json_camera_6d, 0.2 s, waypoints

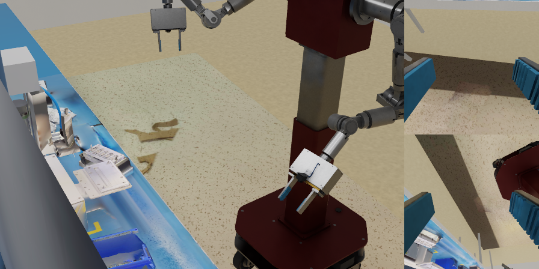R -135 -365 2380, 4 97 25, 99 -8 14, 74. L 277 211 1751, -61 79 -4, -57 -40 72, 74. Base. Camera 1186, 0 -86 -52
{"right": {"position": [-0.135, -0.365, 2.380], "rotation": [-0.151, -0.239, 0.959, 0.988, -0.078, 0.136], "gripper": 0.074}, "left": {"position": [0.277, 0.211, 1.751], "rotation": [-0.549, -0.465, -0.695, -0.569, -0.401, 0.718], "gripper": 0.074}, "base": [0.000, 0.000, 0.000]}

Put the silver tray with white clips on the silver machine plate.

{"right": {"position": [-0.135, -0.365, 2.380], "rotation": [-0.151, -0.239, 0.959, 0.988, -0.077, 0.136], "gripper": 0.074}, "left": {"position": [0.277, 0.211, 1.751], "rotation": [-0.549, -0.465, -0.695, -0.569, -0.401, 0.718], "gripper": 0.074}, "base": [0.010, 0.001, 0.012]}
